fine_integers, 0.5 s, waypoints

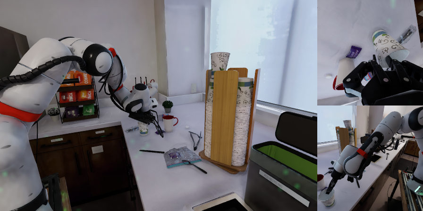R 655 359 99, 31 44 -84, -48 84 26, 34. Camera 130 -562 511, 55 79 -27, 81 -58 -5
65505,35949,9874,-5972,26044,5248,3375

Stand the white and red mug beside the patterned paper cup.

69699,32856,16548,-10591,25036,4054,3460
